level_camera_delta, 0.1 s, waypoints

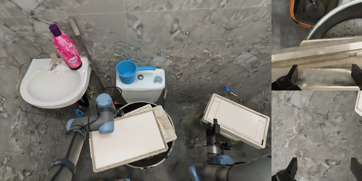R 483 965 288, 21 0 98, 0 100 0, 87. L -186 952 304, 0 100 0, 96 0 27, 88. Camera 1649, -3 87 48, 100 4 0

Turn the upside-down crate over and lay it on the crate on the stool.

R392428515500493500501 L497499490500495500500
